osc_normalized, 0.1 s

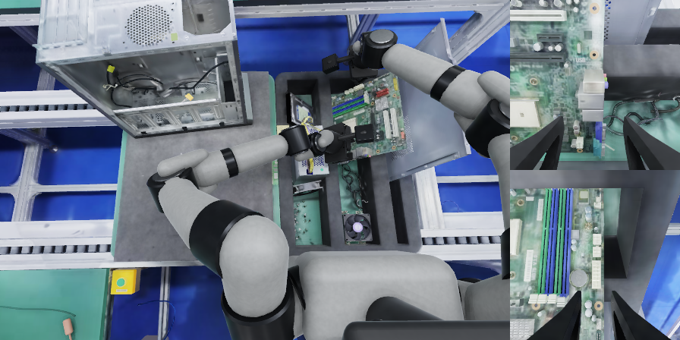R 592 -157 51, 0 -20 -98, 100 0 0, 24. L 369 -121 37, 0 -76 -64, -100 1 0, 49. Base. Camera 136 155 770, 23 1 -97, -1 -100 -1

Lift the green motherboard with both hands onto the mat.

[0.004, -0.002, 0.001, 0.001, -0.004, 0.003, 0.47, 0.001, 0.003, -0.005, 0.000, 0.000, 0.000, -0.12, 0.000, 0.000, 0.000]
